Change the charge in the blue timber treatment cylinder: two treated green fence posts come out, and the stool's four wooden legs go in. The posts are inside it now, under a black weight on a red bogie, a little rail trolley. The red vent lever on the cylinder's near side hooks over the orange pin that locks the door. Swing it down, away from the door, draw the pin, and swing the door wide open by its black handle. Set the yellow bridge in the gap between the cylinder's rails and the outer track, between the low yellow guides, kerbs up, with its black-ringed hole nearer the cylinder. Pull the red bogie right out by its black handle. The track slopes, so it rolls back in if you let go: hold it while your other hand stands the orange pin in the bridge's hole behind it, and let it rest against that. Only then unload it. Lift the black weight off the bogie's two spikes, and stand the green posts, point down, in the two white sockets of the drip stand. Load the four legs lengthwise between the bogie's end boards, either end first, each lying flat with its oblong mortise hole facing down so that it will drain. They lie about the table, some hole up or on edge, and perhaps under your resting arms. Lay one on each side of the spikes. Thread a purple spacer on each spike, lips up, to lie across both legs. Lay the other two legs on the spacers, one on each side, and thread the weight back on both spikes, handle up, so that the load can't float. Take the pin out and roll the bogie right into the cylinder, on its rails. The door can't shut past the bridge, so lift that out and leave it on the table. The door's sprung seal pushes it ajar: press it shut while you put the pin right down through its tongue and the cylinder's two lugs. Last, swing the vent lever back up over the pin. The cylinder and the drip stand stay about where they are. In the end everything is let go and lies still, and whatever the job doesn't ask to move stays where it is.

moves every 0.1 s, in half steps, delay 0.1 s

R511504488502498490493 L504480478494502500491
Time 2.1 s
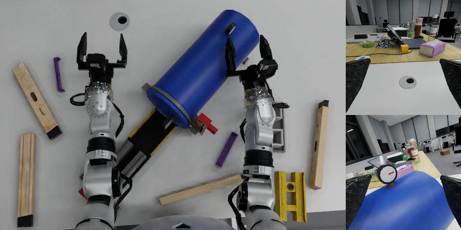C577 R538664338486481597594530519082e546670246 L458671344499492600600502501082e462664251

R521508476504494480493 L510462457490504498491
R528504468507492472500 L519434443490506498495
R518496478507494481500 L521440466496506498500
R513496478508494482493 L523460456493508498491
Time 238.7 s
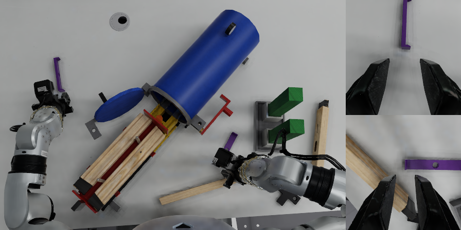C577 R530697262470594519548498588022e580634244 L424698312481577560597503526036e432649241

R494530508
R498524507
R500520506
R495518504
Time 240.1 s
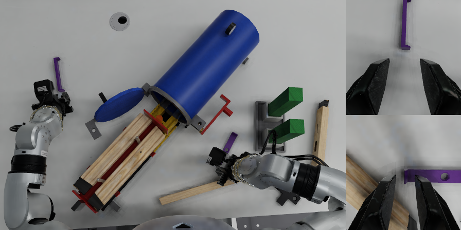C577 R528705264470594518549498587022e578640246 L424698312481577561597503526036e432649241

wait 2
R498502501
R500504503
R500502503500502500478
R501502502499502498478
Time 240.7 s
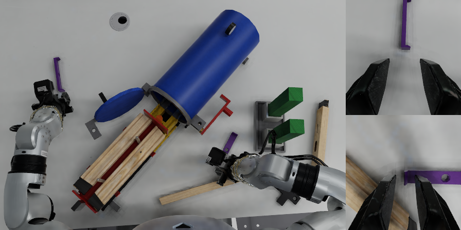C577 R528705265471594520549497587008e578640247 L424698312481577561597503526036e432649241

R499502496497500500492
R502502496
R502502496
R502502496
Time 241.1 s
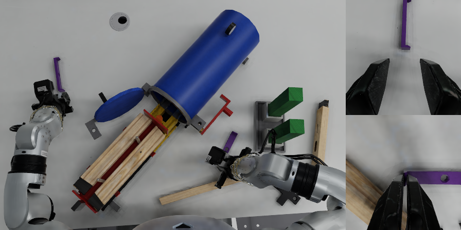C577 R528705265470594519549497587003e578639247 L424698312481577561597503526036e432649241

R502502496
R502502496
R502502496
R502502496
R502502496
R502502496
R502502496
R502502496
R502502496
R502470496
R500438497
R477406504502492509497
R457396509502484517497
R443392511503476524497
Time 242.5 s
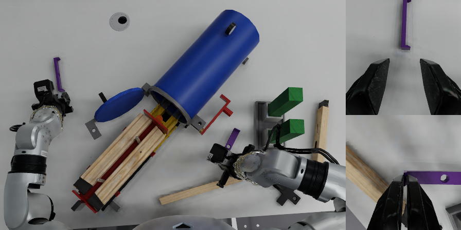C577 R526692266467592519545498589003e578633248 L424698312481577561597503526036e432649241

R436390512504470526497
R431392513504466526497
R430394511504464523497
R430402511503464521497
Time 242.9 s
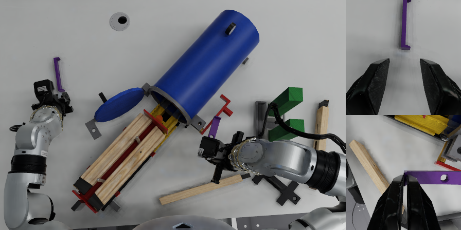C577 R514673268450586512526501597003e575626253 L424698312481577561597503526036e432649241

R433408509503462519497
R434420507506462516497
R436426506509462513497
R436440500508462509497
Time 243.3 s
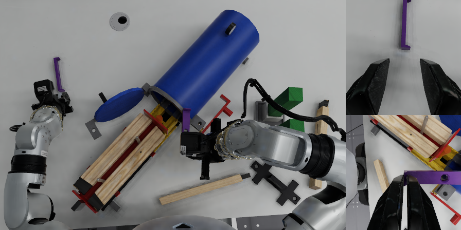C577 R503660266441580498499502600003e568622260 L424698312481577561597503526036e432649241

R436450497508462506497
R438466490508462503497
R437474486510460502497
R439486479511460498497
